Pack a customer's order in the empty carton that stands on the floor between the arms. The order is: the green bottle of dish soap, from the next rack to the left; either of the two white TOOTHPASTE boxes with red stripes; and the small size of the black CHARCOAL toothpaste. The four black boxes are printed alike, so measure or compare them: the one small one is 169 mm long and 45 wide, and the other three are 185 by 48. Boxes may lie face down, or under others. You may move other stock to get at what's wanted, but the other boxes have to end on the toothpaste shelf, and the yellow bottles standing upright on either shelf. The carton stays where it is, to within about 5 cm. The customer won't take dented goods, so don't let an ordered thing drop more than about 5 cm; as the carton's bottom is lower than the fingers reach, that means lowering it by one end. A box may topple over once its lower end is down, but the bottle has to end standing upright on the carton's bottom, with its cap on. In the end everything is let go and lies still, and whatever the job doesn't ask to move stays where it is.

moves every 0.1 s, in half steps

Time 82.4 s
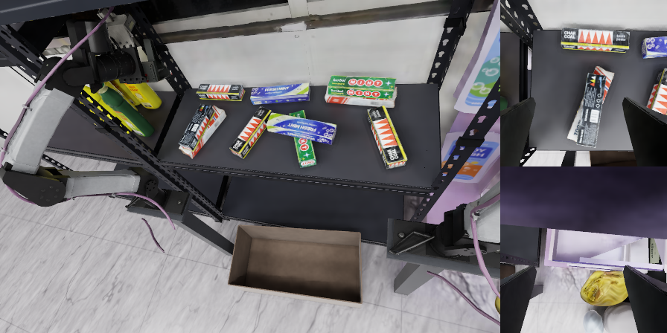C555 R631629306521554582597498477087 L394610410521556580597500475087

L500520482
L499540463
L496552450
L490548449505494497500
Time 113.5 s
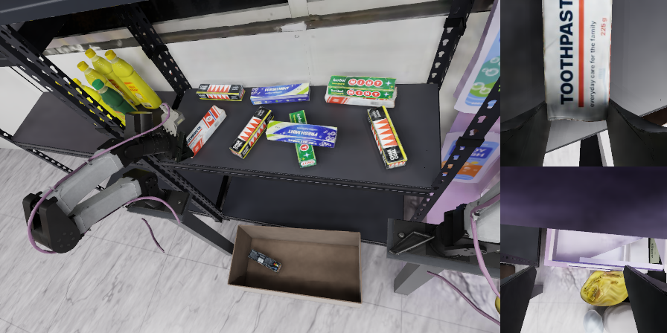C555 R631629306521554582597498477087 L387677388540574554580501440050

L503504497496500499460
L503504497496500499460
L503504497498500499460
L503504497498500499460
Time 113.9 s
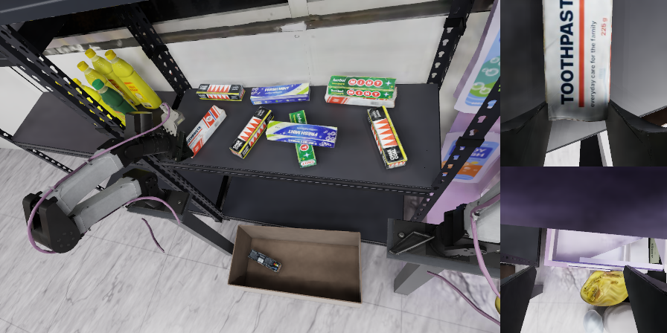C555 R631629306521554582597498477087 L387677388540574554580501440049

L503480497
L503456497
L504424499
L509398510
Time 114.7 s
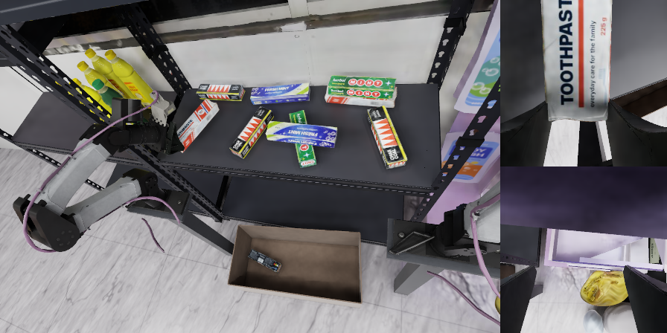C555 R631629306521554582597498477087 L385664386537578551581500441049

L516458515508502492490
L514460515508502492490
L514460517510502491490
L516458517510502491490
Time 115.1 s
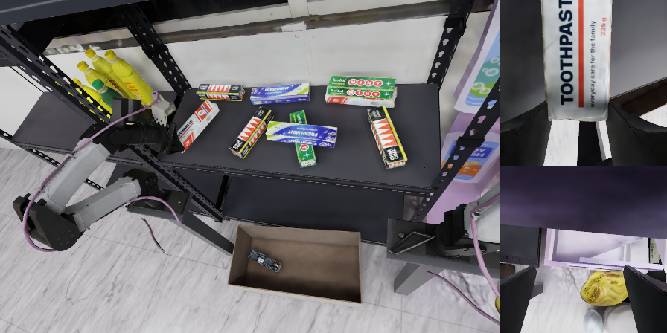C555 R631629306521554582597498477087 L385665386537579550581500441049

L516458517510502491490
L514458517510502491490
L514458517512502491490
L516458517512502491490
L516458517510502491490
L514460517508502492490
L516460517510502491490
L516458517510502491490
L514458517510502491490
L516458517510502491490
L516458517510502491490
L514458517510502491490
L516458517512502491490
L516458517512502491490
L514458517510502491490
L516460517510502491490
L516460517510502491490
L514458517510502491490
L516460517510502491490
L533448500506512490490
L549438482502522489490
L565424470497530488490
L572420466495532487490
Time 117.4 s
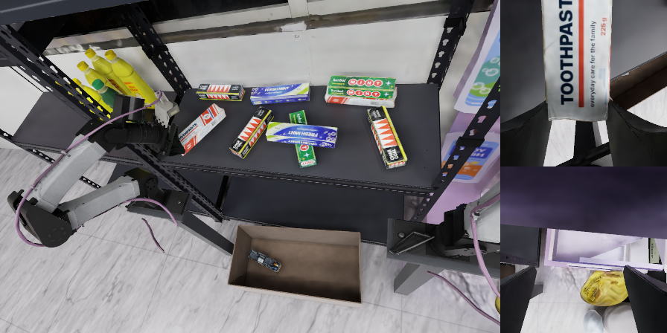C555 R631629306521554582597498477087 L390661380541581541572498431049

L565426472497526486490
L566430466495526487490
L570432457491526488490
L567434462493524487490
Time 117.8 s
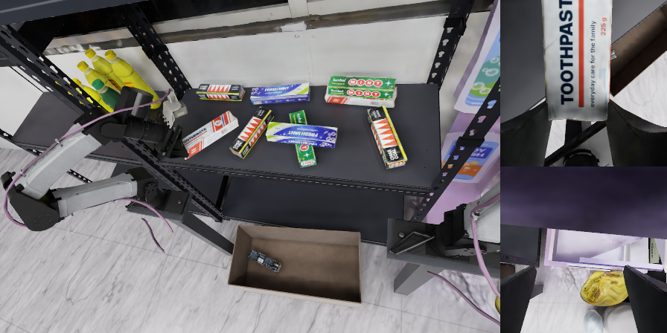C555 R631629306521554582597498477087 L399656372547585526559492419049

L566440458491524488490
L568448449488526491490
L563454452488522491490
L561460446486522491490
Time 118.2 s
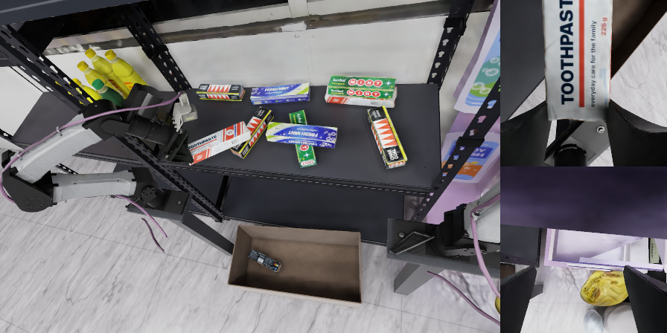C555 R631629306521554582597498477087 L406653364548587513546488412050

L561466438484524492490
L558470441484524492490
L557480437482522494490
L562486430480524494490
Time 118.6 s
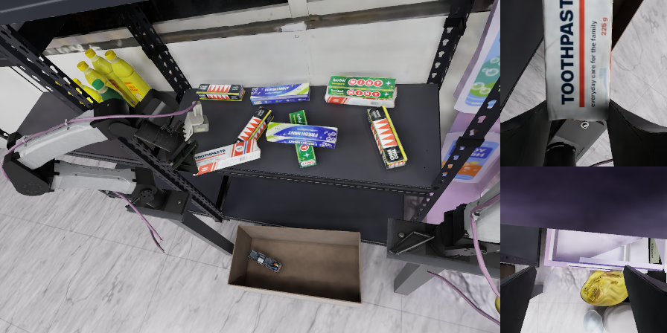C555 R631629306521554582597498477087 L411655354544590500534483407051

L563486429480524494490
L560496430481522496490
L558506433483520498490
L557516429484522502490
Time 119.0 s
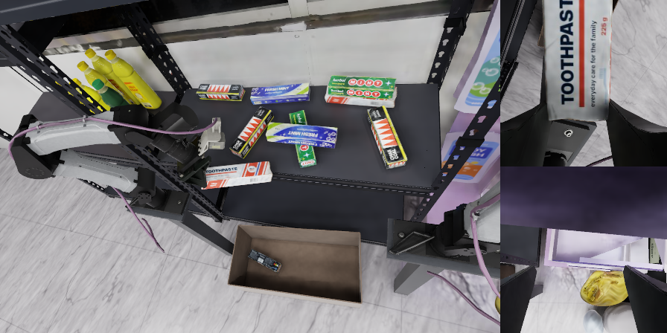C555 R631629306521554582597498477087 L418660344538592489522479405050

L542508445486514501490
L536520452486510503490
L539532458491510504490
L538552452492512510490
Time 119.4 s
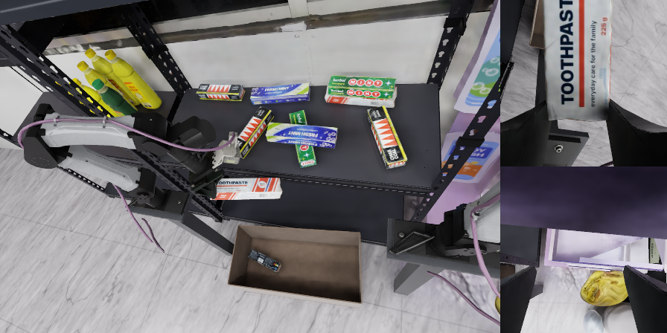C555 R631629306521554582597498477087 L423667338532593484516478404050

L521542460492510510490
L517548469494506510490
L519558475498506511490
L518574473499508515490
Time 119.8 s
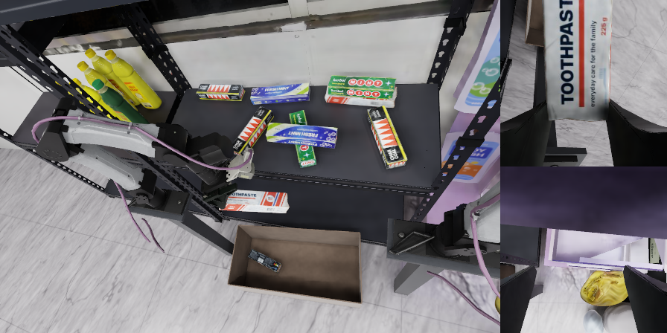C555 R631629306521554582597498477087 L426677334524595482513478403050

L508556480501506512490
L507556484503504512490
L513562485502504510490
L513578485503506514490
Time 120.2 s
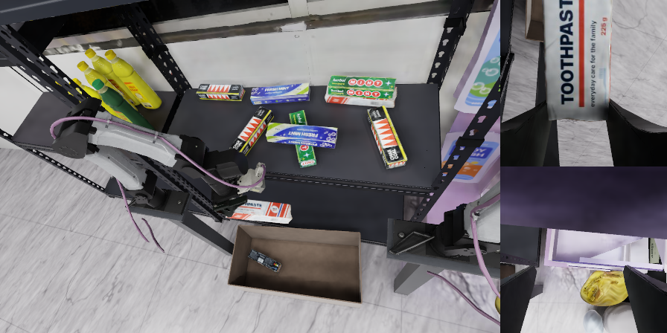C555 R631629306521554582597498477087 L427689332516597484511482402050

L505558486503504512490
L505558486502504510490
L513562485502506508490
L508578484503506512490
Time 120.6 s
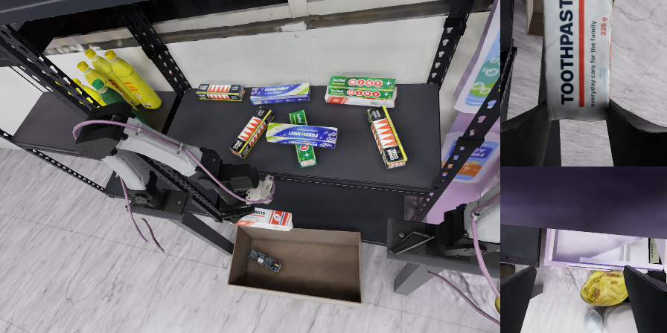C555 R631629306521554582597498477087 L426701331507599486509486401050

L506582480501508514490
L517578477498510509490
L525574476497510507490
L528574473495510505490
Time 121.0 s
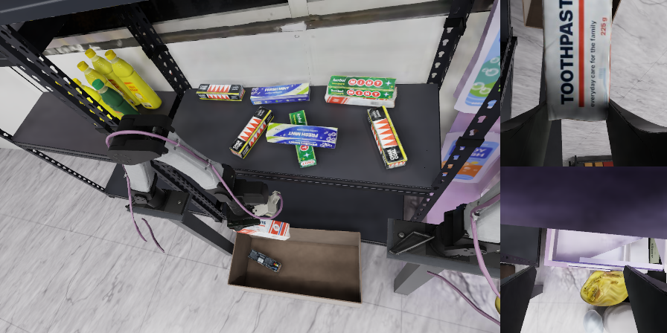C555 R631629306521554582597498477087 L424716329497599488507488401050

L526576469495512505490
L519578469493512506490
L519550475493510504490
L515552478493510504490
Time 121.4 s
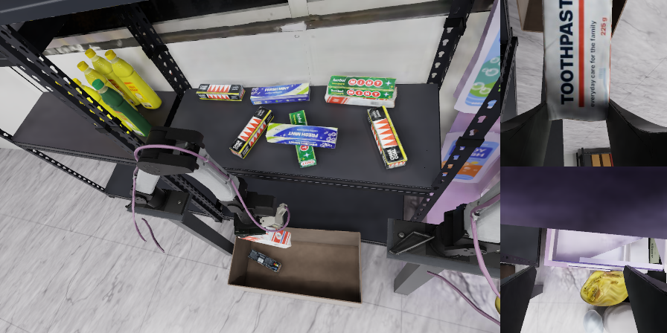C555 R631629306521554582597498477087 L424728327491599489503489401050

L518562473490510502490
L515580468489512505490
L506558472489510505490
L504558474489508505490
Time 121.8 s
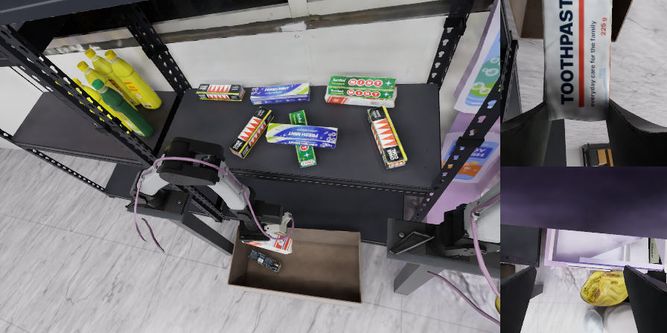C555 R631629306521554582597498477087 L423739326487598489499489401050

L509566475488508503490
L510584473488508503490
L503562477489508505490
L498562482491508504490
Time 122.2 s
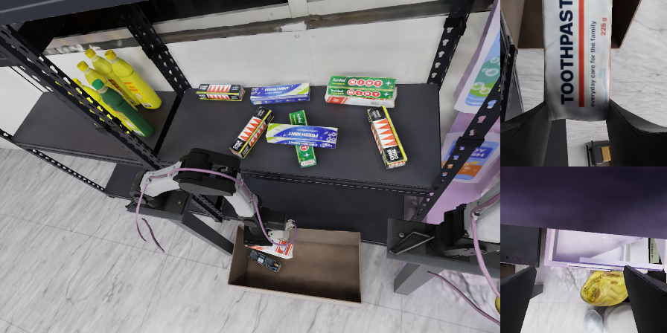C555 R631629306521554582597498477087 L423751325484598489496488401050

L505568486492506502490
L505584488492506500490
L500562490492506502490
L496562499494504501490
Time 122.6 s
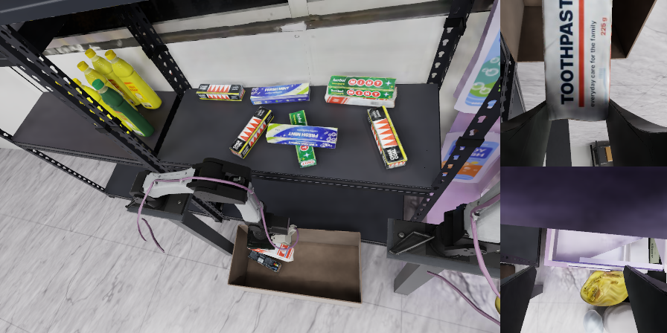C555 R631629306521554582597498477087 L422762325482598489494488401050

L504568507498504499490
L507582513500504498490
L503562514
L501562522504500499490
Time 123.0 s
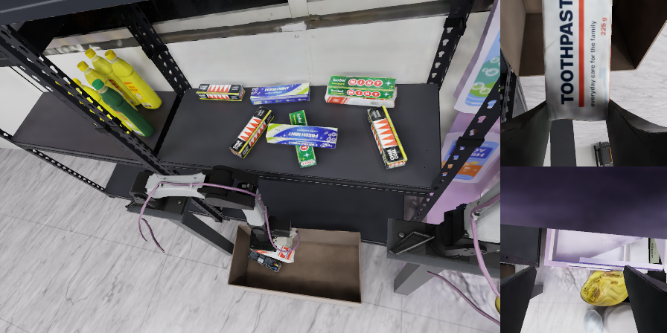C555 R631629306521554582597498477087 L421773327481598490492488401050

L506568527505500497490
L508580533507500494490
L503562528505500497490
L497562530506500499490
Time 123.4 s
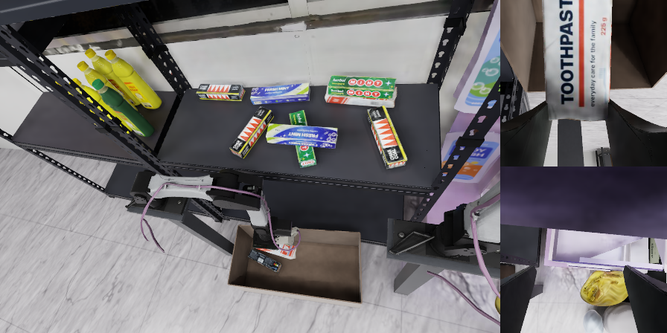C555 R631629306521554582597498477087 L421784332483598494492492401049

L499570529505500497490
L502582534507498494490
L496562528505498497490
L489560523506500499490
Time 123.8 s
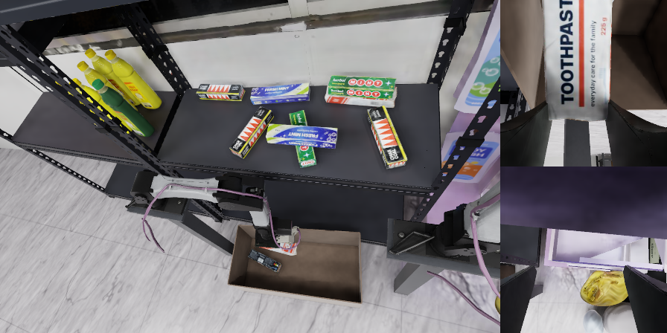C555 R631629306521554582597498477087 L420795336485599497493496400049

L492560518505500497490
L496562517
L490556517
L493542514502498500490
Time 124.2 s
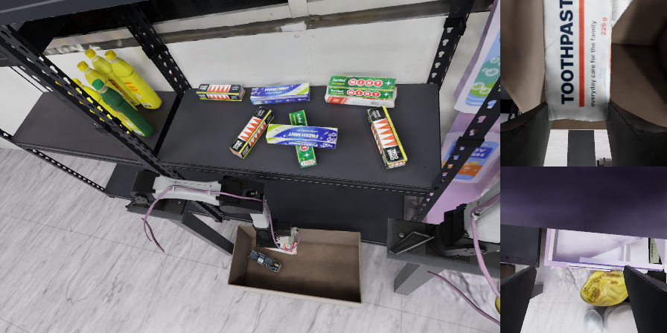C555 R631629306521554582597498477087 L419804339486599500493499400049

L494534510
L497528505
L497526505
L491524504
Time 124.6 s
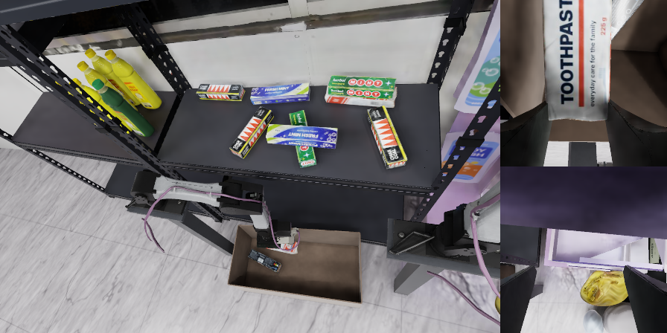C555 R631629306521554582597498477087 L419808339487599500493499400049

L489524505
L489522505
L491522504
L493518504
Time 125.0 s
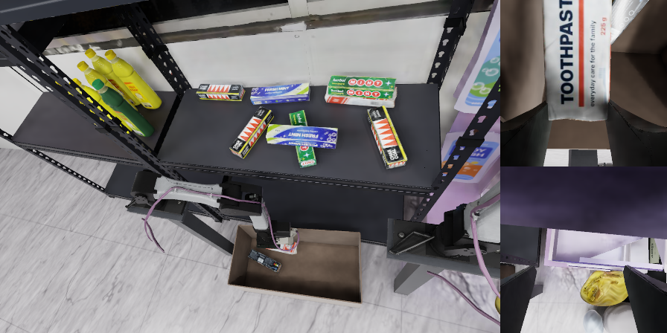C555 R631629306521554582597498477087 L418811340488599500493499400049

L494512501
L494508501
L496506501
L496506501
L494506501
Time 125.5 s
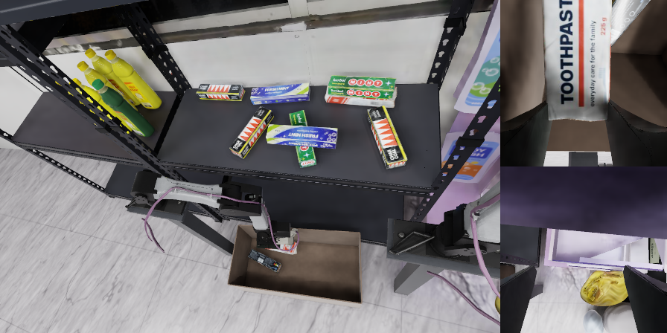C555 R631629306521554582597498477087 L417811340488599500493499400049

L494506501
L494504501
L496504501
L499504502
L499504502
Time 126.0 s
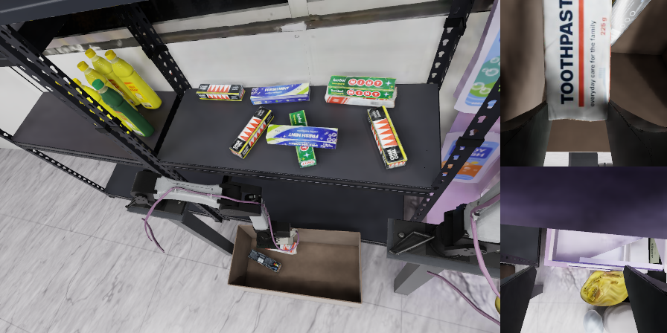C555 R631629306521554582597498477087 L417812340487599500493499400049

L496504501
L496504501
L494504501
L496504501
L496502501
L496502501
L496502501
L496502501
L496502501
L496502501
L496504501
hold
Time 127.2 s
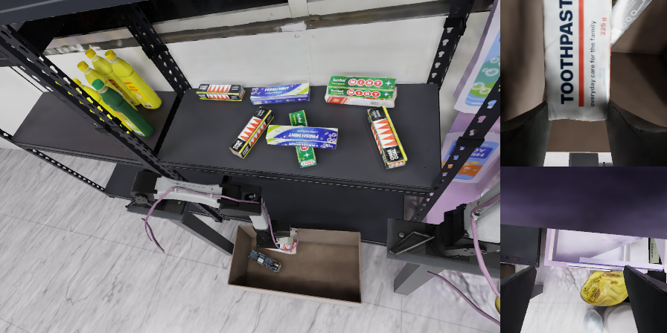C555 R631629306521554582597498477087 L417812340487599500493499400049

hold
hold
hold
hold
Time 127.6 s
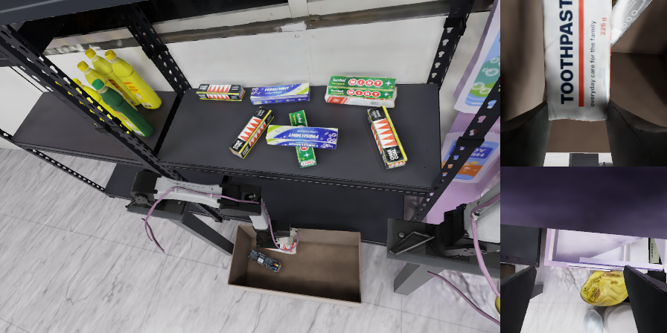C555 R631629306521554582597498477087 L417812340487599500493499400049

hold
hold
hold
L500500498500500500506
hold
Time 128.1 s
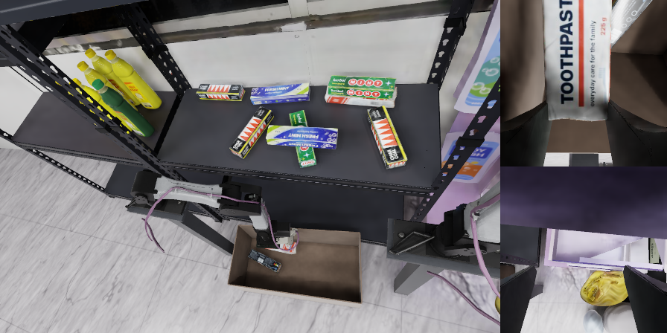C555 R631629306521554582597498477087 L417812340487599500493499400050

hold
hold
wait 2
L500500498500500500506
hold
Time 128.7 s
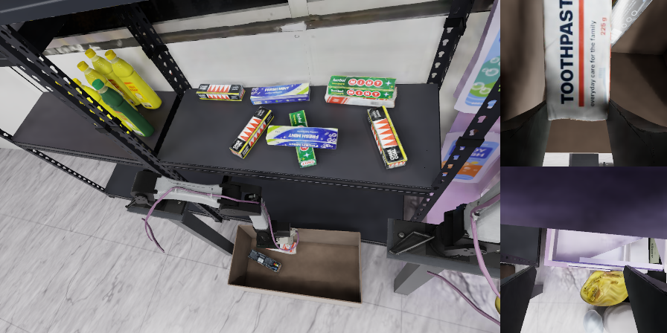C555 R631629306521554582597498477087 L417812340487599500493499400051

hold
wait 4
L500500500500500500508
hold
hold
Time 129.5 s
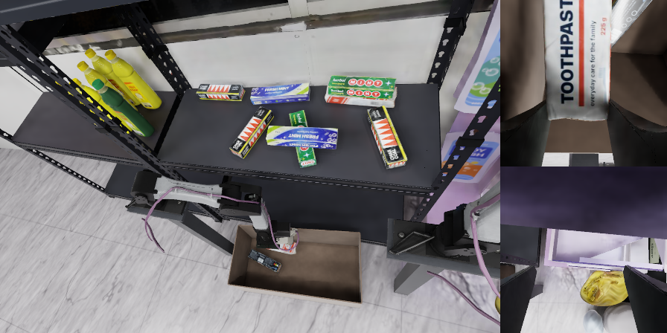C555 R631629306521554582597498477087 L417812340487599500493499400052

hold
hold
L500500500500500500525
L500500500500500500524
L500500500500500500515
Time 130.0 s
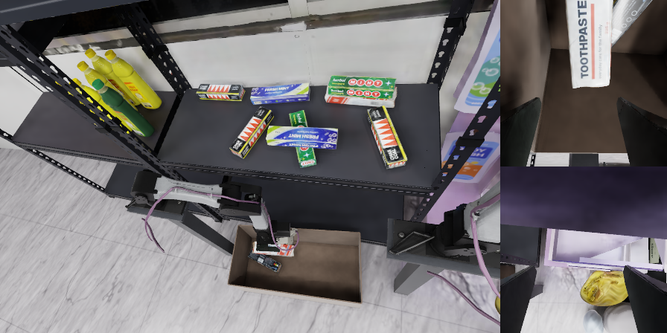C555 R631629306521554582597498477087 L417812340487599500493499400076

hold
hold
hold
L507472496502498500500
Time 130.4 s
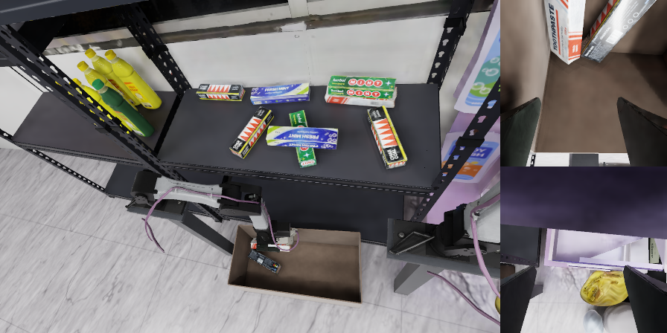C555 R631629306521554582597498477087 L416812340486599500493499400076

L517444494
L524404482509490502500
L554378469516486498500
L562364457525478494500
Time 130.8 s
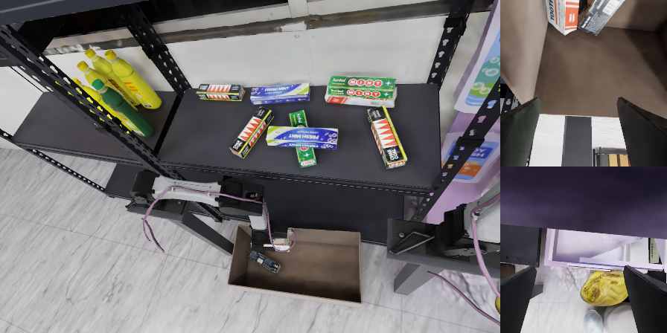C555 R631629306521554582597498477087 L414798337480598504496503400076

L547362454532470495500
L518370457538464497500
L501378463544460496500
L500382467547460489500
